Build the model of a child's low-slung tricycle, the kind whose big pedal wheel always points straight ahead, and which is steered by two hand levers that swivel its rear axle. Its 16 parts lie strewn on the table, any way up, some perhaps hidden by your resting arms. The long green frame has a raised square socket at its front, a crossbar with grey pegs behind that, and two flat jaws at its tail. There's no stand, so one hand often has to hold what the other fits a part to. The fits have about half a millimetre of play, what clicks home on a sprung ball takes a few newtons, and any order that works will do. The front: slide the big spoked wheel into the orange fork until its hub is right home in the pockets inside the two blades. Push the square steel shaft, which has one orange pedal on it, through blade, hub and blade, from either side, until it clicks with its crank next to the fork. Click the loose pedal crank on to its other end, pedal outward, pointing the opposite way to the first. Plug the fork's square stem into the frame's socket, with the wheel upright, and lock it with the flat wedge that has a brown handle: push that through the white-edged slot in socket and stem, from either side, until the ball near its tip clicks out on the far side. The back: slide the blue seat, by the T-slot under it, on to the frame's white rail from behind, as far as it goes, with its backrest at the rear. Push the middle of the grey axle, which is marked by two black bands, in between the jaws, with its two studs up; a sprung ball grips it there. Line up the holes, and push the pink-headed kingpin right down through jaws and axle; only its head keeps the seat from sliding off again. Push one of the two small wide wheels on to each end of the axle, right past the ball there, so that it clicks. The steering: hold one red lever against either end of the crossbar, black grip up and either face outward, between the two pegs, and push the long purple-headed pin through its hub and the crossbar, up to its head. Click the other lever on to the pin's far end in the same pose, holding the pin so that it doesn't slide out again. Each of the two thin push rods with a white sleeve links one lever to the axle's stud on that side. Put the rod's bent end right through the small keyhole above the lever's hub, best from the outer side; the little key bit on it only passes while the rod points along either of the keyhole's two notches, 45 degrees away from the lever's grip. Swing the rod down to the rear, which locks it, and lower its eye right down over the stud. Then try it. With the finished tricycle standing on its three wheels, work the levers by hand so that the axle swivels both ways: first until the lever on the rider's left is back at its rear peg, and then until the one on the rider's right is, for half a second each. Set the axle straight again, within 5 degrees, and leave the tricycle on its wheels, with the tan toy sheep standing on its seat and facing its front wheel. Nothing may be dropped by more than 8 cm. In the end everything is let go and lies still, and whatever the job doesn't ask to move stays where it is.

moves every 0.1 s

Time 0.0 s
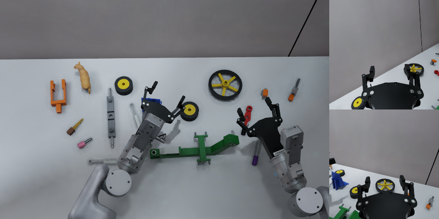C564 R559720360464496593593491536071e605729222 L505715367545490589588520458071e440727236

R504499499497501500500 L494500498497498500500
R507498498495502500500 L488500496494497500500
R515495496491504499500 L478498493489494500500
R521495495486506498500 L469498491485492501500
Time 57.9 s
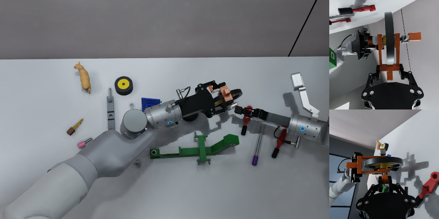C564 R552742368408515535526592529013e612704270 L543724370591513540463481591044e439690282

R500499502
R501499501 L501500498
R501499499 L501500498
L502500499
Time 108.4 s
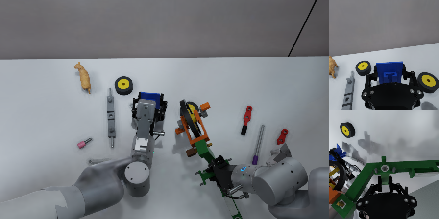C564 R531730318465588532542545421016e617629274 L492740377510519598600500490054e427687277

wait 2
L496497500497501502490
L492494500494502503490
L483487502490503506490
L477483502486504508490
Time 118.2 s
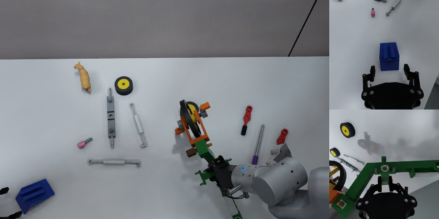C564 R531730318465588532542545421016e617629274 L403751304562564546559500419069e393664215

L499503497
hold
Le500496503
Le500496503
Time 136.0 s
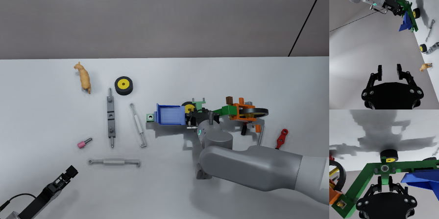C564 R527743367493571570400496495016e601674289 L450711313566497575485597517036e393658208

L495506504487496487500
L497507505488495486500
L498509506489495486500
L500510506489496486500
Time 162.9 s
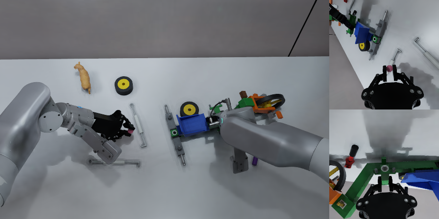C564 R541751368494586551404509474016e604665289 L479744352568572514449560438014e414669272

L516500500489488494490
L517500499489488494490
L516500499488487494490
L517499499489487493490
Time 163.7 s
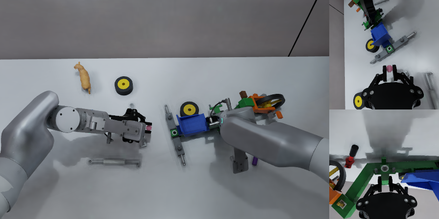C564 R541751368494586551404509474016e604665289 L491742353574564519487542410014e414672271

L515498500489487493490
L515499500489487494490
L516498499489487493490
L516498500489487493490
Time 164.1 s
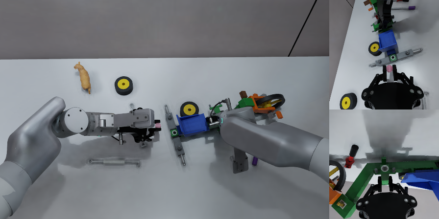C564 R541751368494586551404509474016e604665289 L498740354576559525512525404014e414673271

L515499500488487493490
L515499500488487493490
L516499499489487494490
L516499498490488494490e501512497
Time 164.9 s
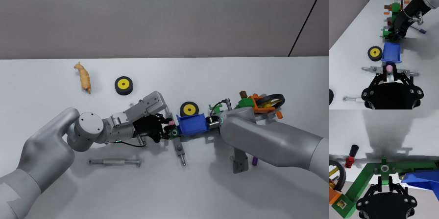C564 R541751368494586551404509474016e604665289 L507740355576555534542499409014e414678269

L505509499497498499490
L505508499498499499490
L504508499
L503509499
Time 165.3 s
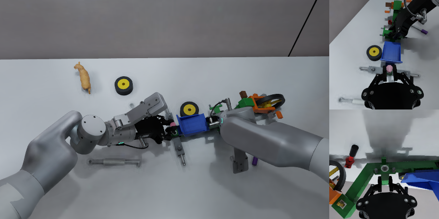C564 R541751368494586551404509474016e604665289 L508743355576555535544497410014e415680270

L502508499
L502505499
L502503499
L502502499
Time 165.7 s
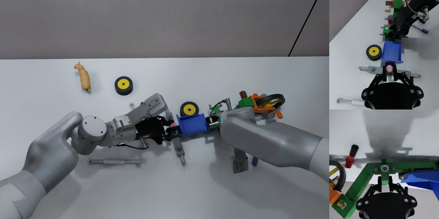C564 R541751368494586551404509474016e604665289 L508744355576555535544496410014e415681270

L501502498
L501502498
hold
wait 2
L501501500
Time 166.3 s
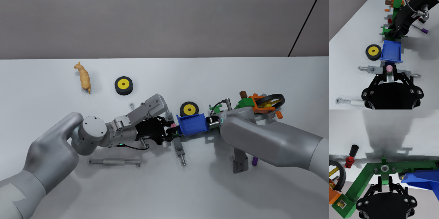C564 R541751368494586551404509474016e604665289 L508744355576555535543496410014e415681270

L501501500501500501490
L500503500
L500503500
L499504501
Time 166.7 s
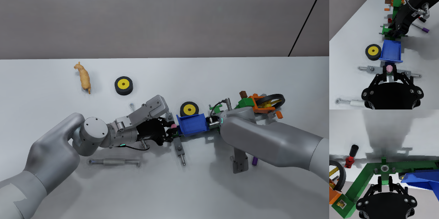C564 R541751368494586551404509474016e604665289 L508745355576555535544497410014e416681270

L500504501
L500505500
L501505500
L500504500
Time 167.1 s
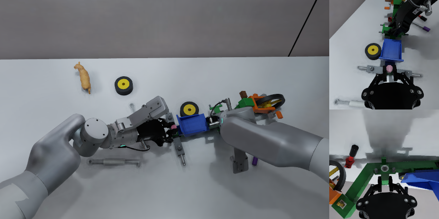C564 R541751368494586551404509474016e604665289 L508747355576555535544497410014e416682271

L500503500
L500503500502508501490
L500503500502516501490
L500503502500502501490
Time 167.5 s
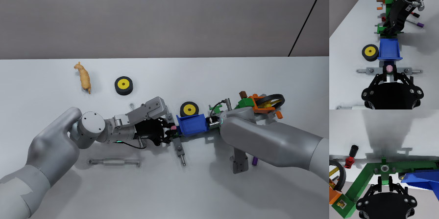C564 R542751368494586551404509474016e604665289 L508748355579555528534499406014e418682272

L501504503499486500490
L501503498498482499490
R499500498 L500502497498482499490
L500502497500498500490
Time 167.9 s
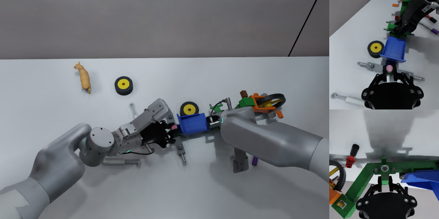C564 R542751368494586551404509474016e604665289 L508749355572555543553497415014e416683269

L500503497501514500490
L500502502502518501490
L501502503502518501490
L501502503500502500490
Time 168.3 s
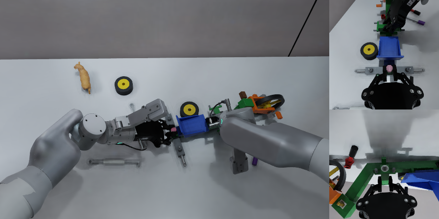C564 R541751368494586551404509473016e604665289 L508750355579555528534499406014e419683272

L501502503499486500490
L501502498499482500490
L500501498499482499490e489512483
L500501498500498499490e498509494
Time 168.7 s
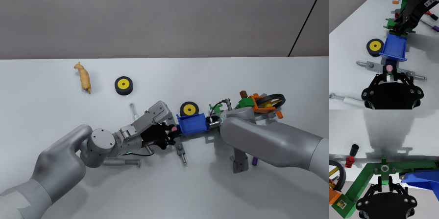C564 R541751368494586551404509474016e604665289 L508752355571556542552498415014e416685269

L501502498501513499490
L500502502501517501490
R501500502 L501501503502518501490
R501500502 L501501504501502500490
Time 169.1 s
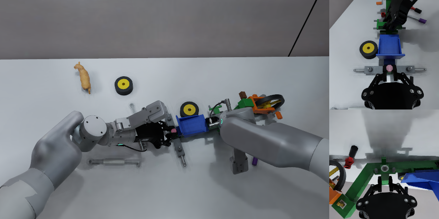C564 R541751368494586551404509473016e604665289 L508752355579555528534499406014e420685272

L501502504499486500490
R499501498 L500503498498482500490
R498501498 L500503497498482500490
R498501498 L499503497500498500490
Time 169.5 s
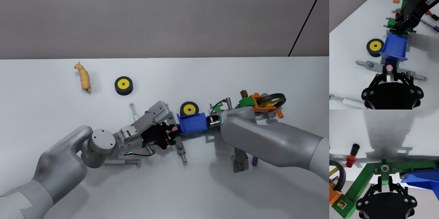C564 R542751368494586551404509474016e604665289 L509752356572555543553498415014e417687268

R498501498 L499502497501514500490
L499502500500510501490
L500501501
hold
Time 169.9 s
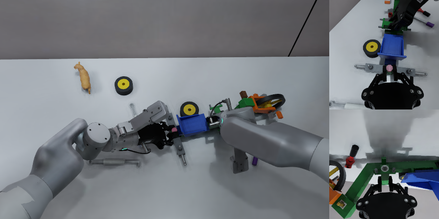C564 R542751368494586551404509474016e604665289 L509752355576555535544498410014e418686270

hold
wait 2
L500501500500500500514
L499500500500500500509
L496498498500500500506
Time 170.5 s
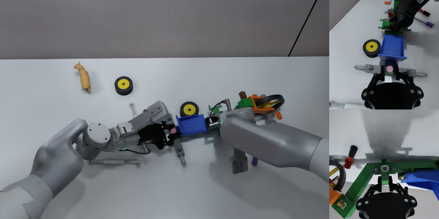C564 R541752367493586550404508473016e604665289 L509752355576555535543498410023e417686270

R502499502 L493495497
R502499501 L485490495
R502499501 L479486494
R502499501 L475487499501496500540
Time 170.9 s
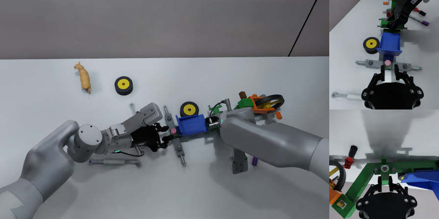C564 R541752367493586550404508473016e604665289 L505750352576555535543498410023e414684267

R501499501 L474489504501493500540
L475496513501488500536
L475502522501484500517
L476506524500483500507
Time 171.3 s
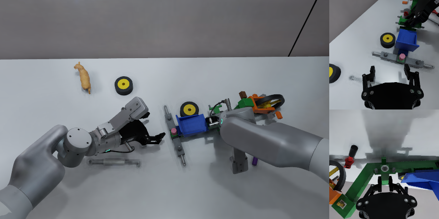C564 R541751368494586550404509473016e604665289 L495747357569554548557499418070e410683263

L476506525501482500500
L476506526501482500500
L476507525501482499500
L478506526501482499500
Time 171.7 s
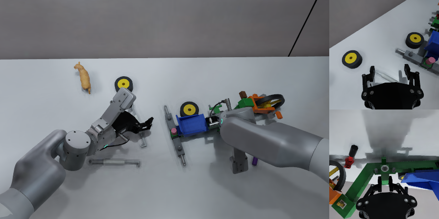C564 R541751368494586551404509473016e604665289 L483750370552553567579500439071e411686262

L479507525501482499500
L480506525501483499500
L481506522501485499500
L488503515501489500500e508512501
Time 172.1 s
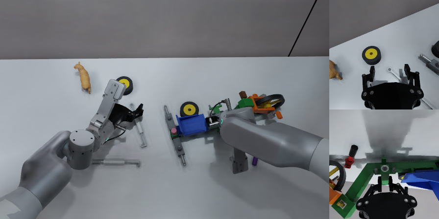C564 R541751368494586551404509473016e604665289 L475752379535552578591501459071e414690263

L491503512501491500500e507511501
L491503511501492499500
L490503511500492499500
L492501510500493499500
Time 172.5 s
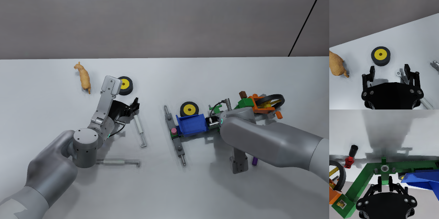C564 R541751368494586551404509473016e604665289 L471754383527551582595500469071e416692264

L495501508501495500500
L496501505
L496501504500497500500
L494500506500496500500
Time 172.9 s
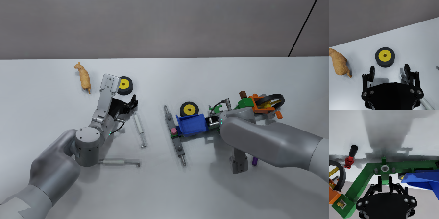C564 R541751368494586551404509473016e604665289 L469754385522550583597501474071e418694265

L495500506500496499500
L495500506500496499500
L497500504
hold
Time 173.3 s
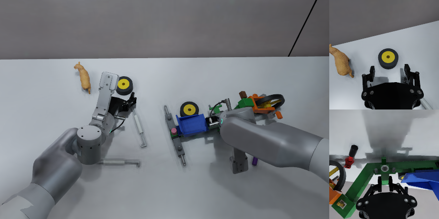C564 R541751368494586551404509473016e604665289 L468755387519551584598500478071e419694266

hold
hold
L500502505
L502505510
L504508515
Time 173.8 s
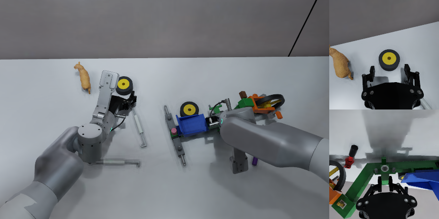C564 R541751368494586551404509473016e604665289 L468756390518551584598499479071e422695268

L506509519500500501500
L505508517
L504505513
L502503509
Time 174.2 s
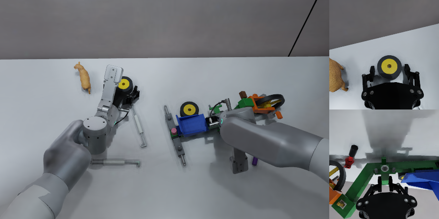C564 R541751368494586551404509473016e604665289 L470759396518551584598500479071e428696272

L501503506
L501501503500500500475
L500500501500500500475
L500499501500500500484
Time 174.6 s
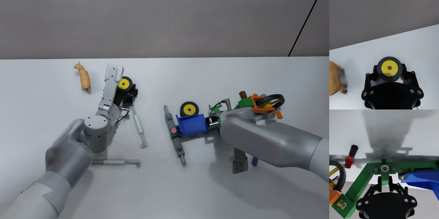C564 R541751368494586551404509473016e604665289 L470760397518551584598500479056e429697273

L500499501500500500491
L500499501500500500491
L500499501500500500491
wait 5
L500496500
L500491500
L499483500
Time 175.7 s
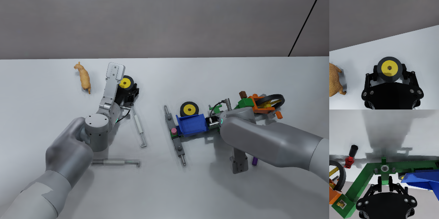C564 R541751368494586551404509473016e604665289 L471758397518551584598500479056e429696273

L497479501
L497481501
L497485501
L497492500
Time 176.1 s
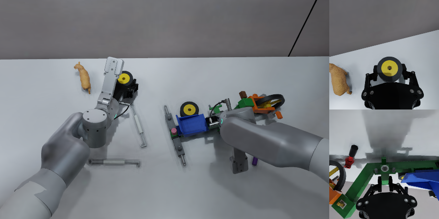C564 R541751368494586551404509473016e604665289 L471752397518551584598500479056e426694273

L498496500
L498499500
L497500500
L497500500
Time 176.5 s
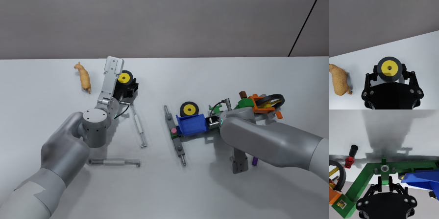C564 R541751368494586551404509473016e604665289 L471751397518551584598500479056e426693272

L497500500
L498500500
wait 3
R500498500
R500495500
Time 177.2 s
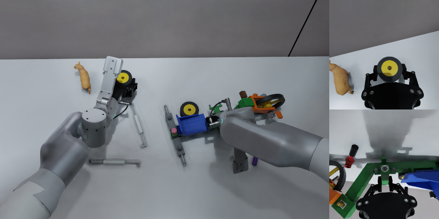C564 R541751368494586551404509473016e604664289 L470751397518551584598500479056e426693272

R497488503499498502490
R493483506498497505490
R490480515496495510490 L496497500502502503490
R488480521495493513490 L491495500504503505490
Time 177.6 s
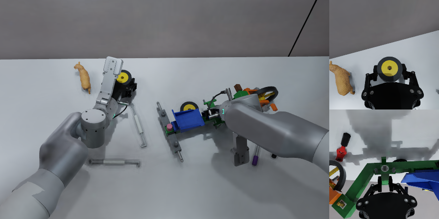C564 R537745371482587545406498466016e604662289 L469750397518550585597503478056e425693272

R492483520497495510490 L484491499507505509490
R492488513498497507490 L479487498509507512490
R494495505498498504490 L480487497510508513490
R498497502 L483488498511508513490
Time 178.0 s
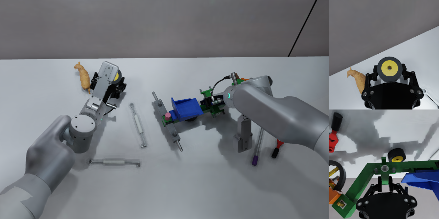C564 R535741375473587542408489462016e602662290 L462745396519541589592523470056e419690269

L488491497510508513490
R498499500 L490492497510508514490
R498500500 L494492498510508514490
R498500500 L496493498510508513490
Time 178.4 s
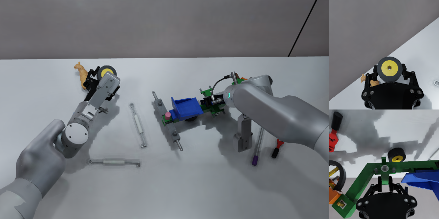C564 R535741375473587541408489462016e602661290 L459741395523531592581546464056e416688267

R498500499 L498494498511508513490
L498495498511507514490
L501496497510507514490
L504496498510508513490
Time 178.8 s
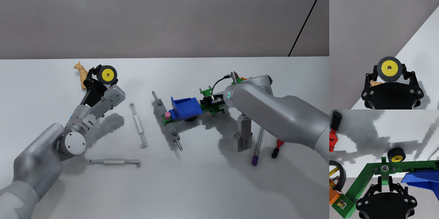C564 R534741375472587541408489462016e602661290 L460739394529521593566566465056e416688267

L506497498510508513490
L508499499510507514490
L514499499511508513490
L515499498511508513490
